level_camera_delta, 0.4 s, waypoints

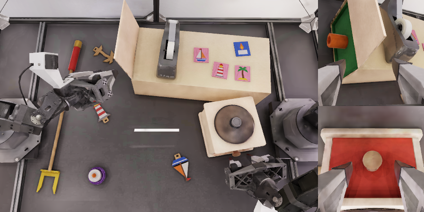R 243 709 65, -10 85 52, -98 0 -18, 48. L -129 569 267, 53 45 72, 80 -55 -24, 54. Camera 795, 1 95 30, 100 -1 0

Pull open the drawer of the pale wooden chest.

R496526516501501500496 L481533526506550520502
